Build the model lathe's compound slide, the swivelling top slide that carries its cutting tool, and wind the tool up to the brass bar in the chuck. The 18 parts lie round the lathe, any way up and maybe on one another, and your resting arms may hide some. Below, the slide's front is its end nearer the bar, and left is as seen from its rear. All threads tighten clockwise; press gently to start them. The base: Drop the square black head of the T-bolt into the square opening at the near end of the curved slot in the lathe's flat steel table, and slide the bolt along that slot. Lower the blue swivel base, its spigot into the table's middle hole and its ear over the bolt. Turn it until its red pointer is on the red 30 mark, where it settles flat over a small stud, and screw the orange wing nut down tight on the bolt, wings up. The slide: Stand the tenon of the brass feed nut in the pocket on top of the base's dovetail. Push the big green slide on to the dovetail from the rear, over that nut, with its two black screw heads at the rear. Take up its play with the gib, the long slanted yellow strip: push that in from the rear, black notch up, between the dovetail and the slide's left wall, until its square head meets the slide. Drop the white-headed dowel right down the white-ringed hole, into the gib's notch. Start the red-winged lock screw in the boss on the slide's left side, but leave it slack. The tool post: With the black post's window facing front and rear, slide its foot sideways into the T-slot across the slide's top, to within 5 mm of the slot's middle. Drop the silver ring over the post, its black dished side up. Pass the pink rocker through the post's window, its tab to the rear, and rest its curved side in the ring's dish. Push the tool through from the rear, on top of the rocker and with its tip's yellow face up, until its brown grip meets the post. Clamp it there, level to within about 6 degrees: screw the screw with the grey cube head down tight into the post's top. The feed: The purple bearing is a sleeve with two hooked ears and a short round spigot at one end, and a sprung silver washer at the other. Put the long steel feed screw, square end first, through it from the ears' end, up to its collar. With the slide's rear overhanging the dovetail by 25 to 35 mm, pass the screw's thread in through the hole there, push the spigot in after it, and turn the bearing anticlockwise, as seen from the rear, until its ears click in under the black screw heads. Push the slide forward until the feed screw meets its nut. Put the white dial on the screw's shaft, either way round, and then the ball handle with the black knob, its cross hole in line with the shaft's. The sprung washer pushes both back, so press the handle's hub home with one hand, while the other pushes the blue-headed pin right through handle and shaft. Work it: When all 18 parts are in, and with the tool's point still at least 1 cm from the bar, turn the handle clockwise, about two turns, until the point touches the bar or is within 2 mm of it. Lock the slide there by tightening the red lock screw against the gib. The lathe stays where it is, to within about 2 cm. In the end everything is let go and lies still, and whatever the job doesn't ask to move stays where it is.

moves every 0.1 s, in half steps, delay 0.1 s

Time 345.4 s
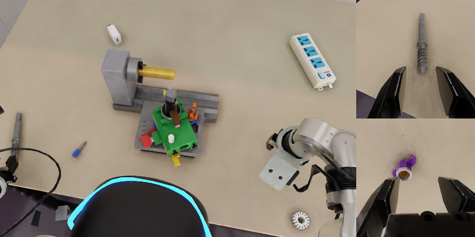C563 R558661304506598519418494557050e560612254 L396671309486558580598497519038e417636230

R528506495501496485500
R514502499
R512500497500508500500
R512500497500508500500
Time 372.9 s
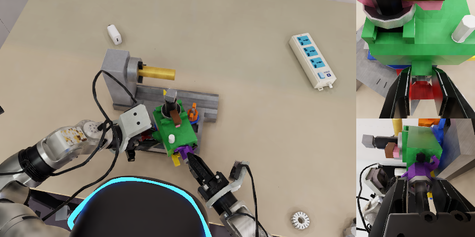C563 R505655303440502580505600501028e530655223 L490660315570565528536502407024e423630276

hold
hold
hold
hold
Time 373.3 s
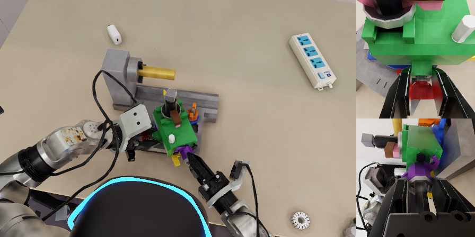C563 R505655303440502580505600501028e530655223 L490660315570565528536502407024e423630276

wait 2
R499500502
R497500505500498502490
R496500507
R494500508
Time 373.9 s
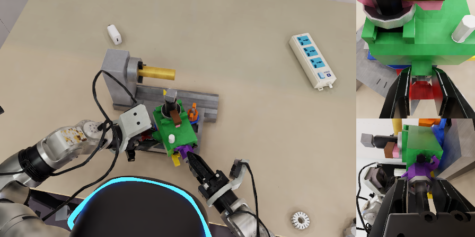C563 R505655304439502579505600501028e530655224 L490660315570565528536502407024e423630276

R495500505508500482490e489502507
R497500503515500461490e493502504
R497500503520500446490
R498500500523502441490
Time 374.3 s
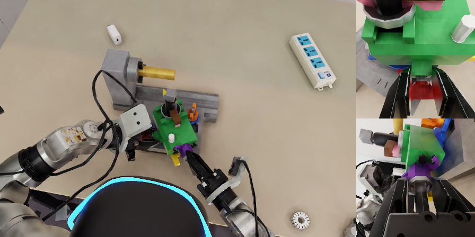C563 R505655304440505580517598506028e530655225 L489660316570565529536502407024e423630276

R498500500523502441490
R500498502523504443490
R500500502523502443490
R500500502523504443490
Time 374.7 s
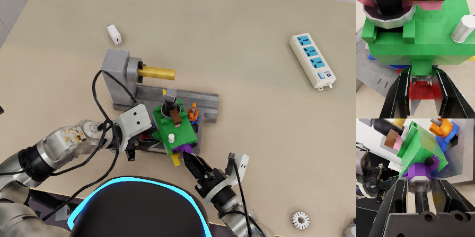C563 R505655304444516581552583520028e532655224 L489660316570565529536502407024e423630276

R500500502524504445490
R500498502523504449490
R500498502515502468490
R500498502508502484490
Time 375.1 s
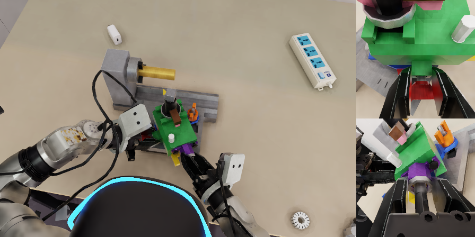C563 R505655304449521583571565527029e533654223 L489660316570565529536502407024e423630276

R500498502503502495490
hold
hold
L500500500500500500522
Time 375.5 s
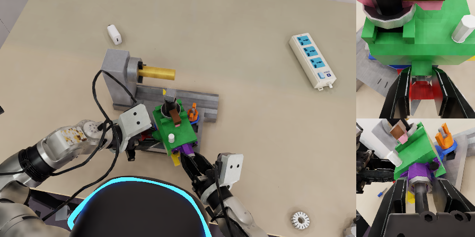C563 R505655305450521584574561528029e533654223 L489660316570565529536502407024e423630276

L500500500500500500522
L495508497497500503519
L494514499
L494512499
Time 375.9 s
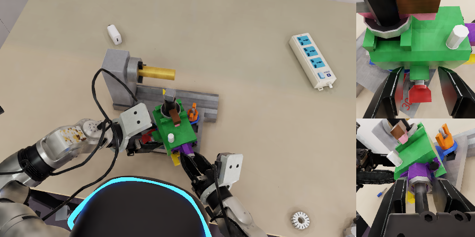C563 R504655305450521584574561528029e533654223 L491658316572563528534503406044e423630276

L494514499
L494514499
L478500493
L466488488
L461488483495498505500
R497500503 L459510477486496510500
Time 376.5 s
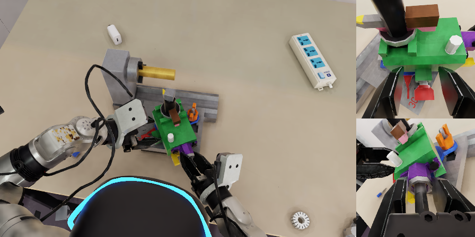C563 R504655305451521584574560528029e533654223 L489652316574560531534507406045e421628275

R497500505 L462514480486496510500
R496500507 L463518482486494510500
R496502509 L465520484486494510500
R496500509 L467522483486494510500
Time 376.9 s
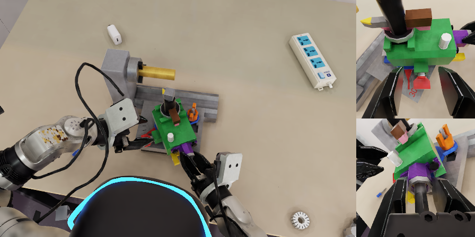C563 R504655305450521584574560529029e533654224 L485649315574560531534507406045e418624272

R498500509 L472524486486496510500
R498500509 L477530489486496510500
R496500511 L479532491485494508500
R496500511 L480534493486494510500
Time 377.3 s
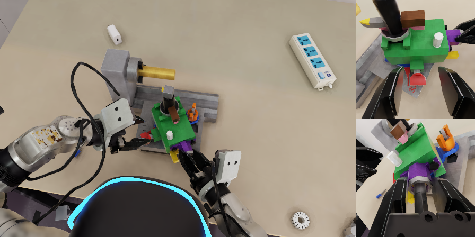C563 R504655306450521584574560529029e533655225 L484648314574560531533507406045e417623271

R496502511 L480534493486494510500
R498502509 L479534491486494510500
R499500506 L482530492488494509500
R499500506 L488518495491496506500
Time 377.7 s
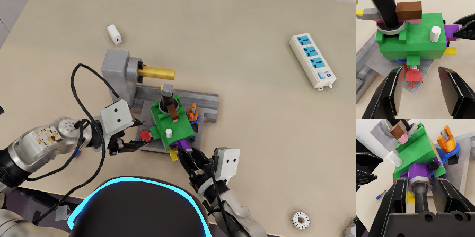C563 R503655307450521584574560529029e533655226 L483651313572563529535504406045e417623271

R499500506 L494510499
R499500506 L496504501
R501500506
R501500506
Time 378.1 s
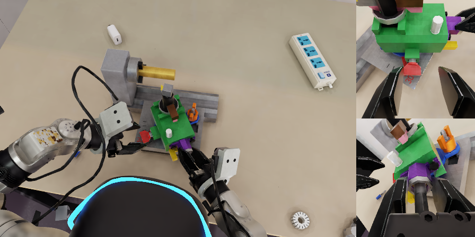C563 R503655307450521584574560529029e533655226 L482652313571565529536502407045e417623271

R499500506
R499500506
R499500506
R501500506
R501500506
R499500506
R499500506500500500514
R499500506500500500509
R501500506500500500507
R500506500
R500506498
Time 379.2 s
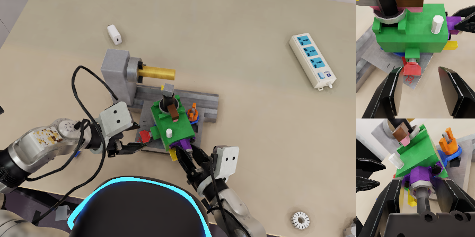C563 R503655308450521584574560529038e533655227 L482652313571565529536502407045e417623271

R501504498
R511504471
R521504443
R529498425
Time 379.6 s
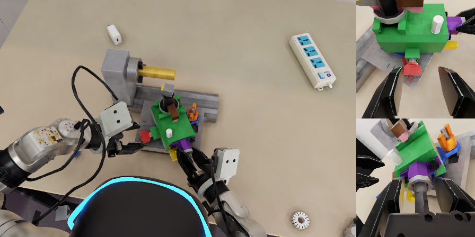C563 R504656305450523584575560528038e533654224 L482652313571565529536502407045e417623271

R529486423
R547488431498496490521
R563494438489494480521
R594504445473486463513
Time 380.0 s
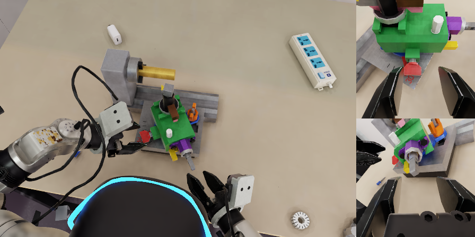C563 R511657292451527583577557527051e538649211 L482652313571565529536502407045e417623271

R615514446462482454500
R632518448456480445500
R638520451454484445500
R641518452454486443500
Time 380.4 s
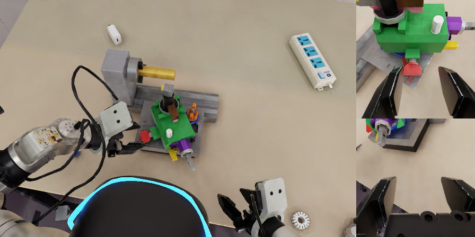C563 R530661282454559566588538528058e554636210 L482652313571565529536502407045e417623271

R643518453454486443500
R649518454455486439500
R652518456457484438500
R632516460462486445500
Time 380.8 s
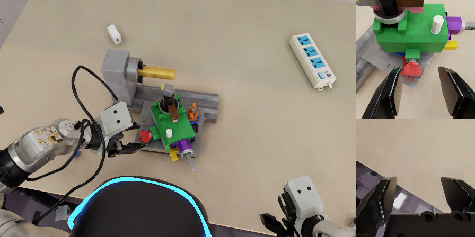C563 R553664273473588539594515532058e564618214 L482652313571565529536502407045e417623271

R615514466468488452500
R572508483483494471500
R543502492494500485500
R520498499501502494500
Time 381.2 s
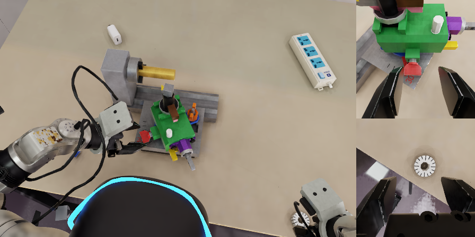C563 R568668267491597521592500538058e566608218 L482652313571565529536502407045e417623271

R518492506502502493500
R517488510504502493500
R516490506503502495500
R513492503
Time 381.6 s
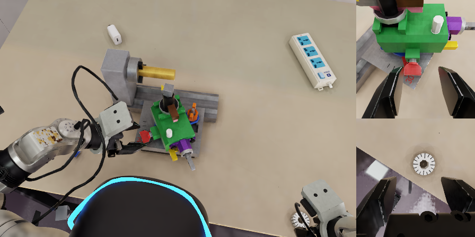C563 R569668267492597521593500538058e566608218 L482652313571565529536502407045e417623271

R510494506
R503496503
hold
hold
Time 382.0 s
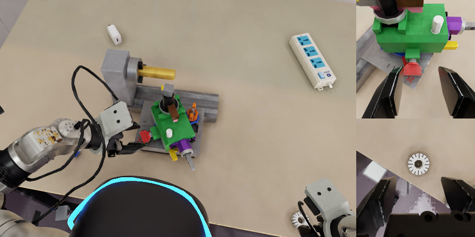C563 R570667268493597523593498537058e566608218 L482652313571565529536502407045e417623271

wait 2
R500524508500504500500
R498548517500506502500
R497558513497506503500
R500558498492504502500
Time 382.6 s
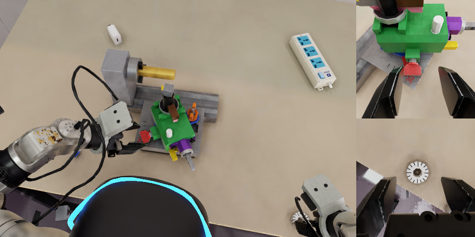C563 R569670271492596525593498536058e566611219 L482652313571565529536502407045e417623271

R501546496494502499500
R500542502
R499526504
R500514502
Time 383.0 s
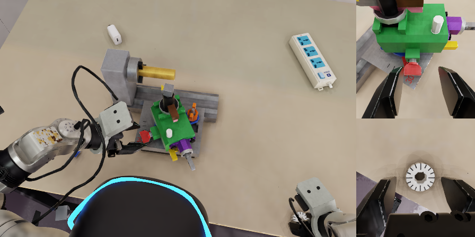C563 R569678271492597522594500534058e566616221 L482652313571565529536502407045e417623271

R500504500500498498460
R499502502500498500460
R499502502500498500460
R499502502500498500466
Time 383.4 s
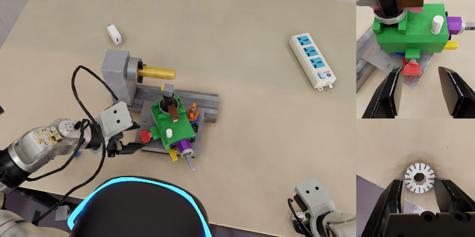C563 R570679271493597522594499534035e566617222 L482652313571565529536502407045e417623271

R498502500502500500466
R496500501500500500466
R496500501
hold
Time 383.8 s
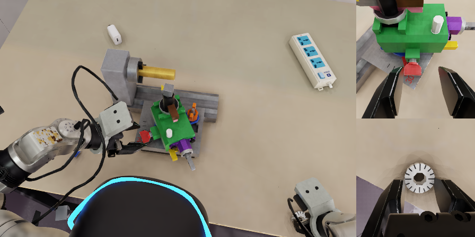C563 R570679271493597522594498534035e566617222 L482652313571565529536502407045e417623271

R498484499
R498466499
R500454500
R499452502
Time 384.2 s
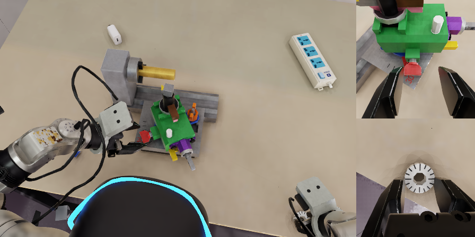C563 R570676271494597522594498535035e566616222 L482652313571565529536502407045e417623271

R499468502
R499482502
R499494502
R500496502
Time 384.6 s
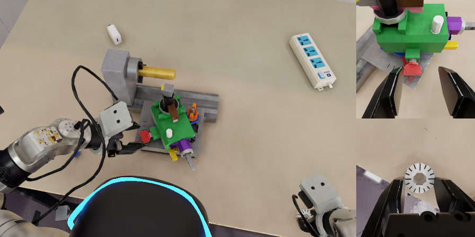C563 R570672271494597522594498535035e566612222 L482652313571565529536502407045e417623271

R502496501
R502496501
R500496502
R500496502
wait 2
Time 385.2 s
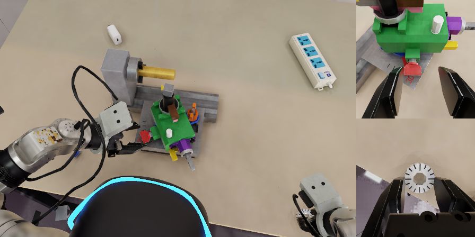C563 R570671271494597522594498534035e566612221 L482652313571565529536502407045e417623270

hold
hold
R471494509524490498490 L505508478510488483525
R442486516547482499490 L511514458521476466525
R416470535570472500490 L521512442533468449514
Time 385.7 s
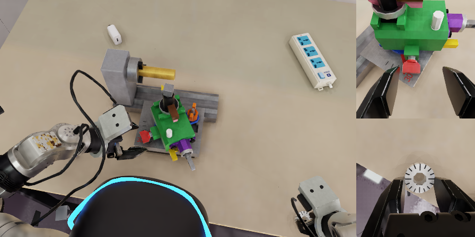C563 R568673269493597525593497536035e565613218 L481655310572562532540501409062e416626266

R410450561586468498490 L527492448546464444500
R409448559587468496490 L524494445549462445500
R411452550586468492490 L522498439547464448500
R405458539583466493490 L524502437540472453500
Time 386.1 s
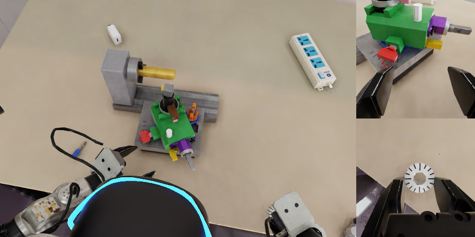C563 R552668275485577562587481545035e560618204 L483658301574529561563502422069e417638242

R398468529577466494490 L524508437534478461500
R393472524575466494490 L521504452519490477500
R391478518573466497490 L517502467507500488500
R388478514574464499490 L512498481501504496500
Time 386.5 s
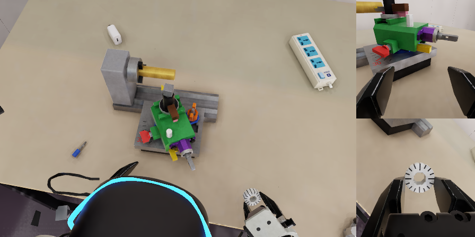C563 R538661282475541588578455543035e552628198 L485659294567502574574502433069e426644227

R385480509572464499490 L509500486
R384480507570464500490 L511498485
R384482503570462500490 L511498485497502495500
R400488512551468500490 L507498488
